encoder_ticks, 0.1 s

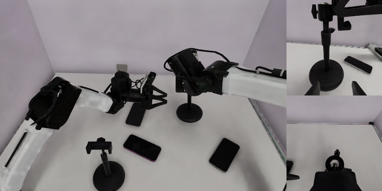R joints 47 100 87 -37 46 32, 392 -161 252, 83 -17 -54, -12 -99 12, 35. L joints -37 142 95 45 58 -6, 400 -73 156, -8 -100 -2, -99 8 12, 45. Camera -170 4 676, 75 1 -67, 2 -100 1
2578,3184,3038,1630,2572,2414,35,1633,3663,3133,2557,2706,1983,45

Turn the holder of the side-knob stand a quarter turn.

2414,3145,2953,1813,2416,2217,13,1670,3468,2860,2566,2768,2100,52
